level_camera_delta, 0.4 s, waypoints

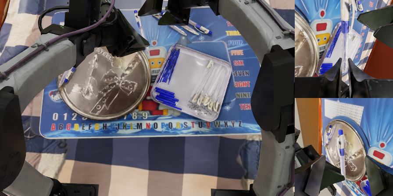R 5 600 417, -73 61 30, 66 74 12, 73. L -21 618 344, 63 64 44, 63 -75 19, 10. Camera 733, -1 95 30, 100 2 0

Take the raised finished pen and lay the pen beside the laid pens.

R501495499501500501501 L512493500503503495490
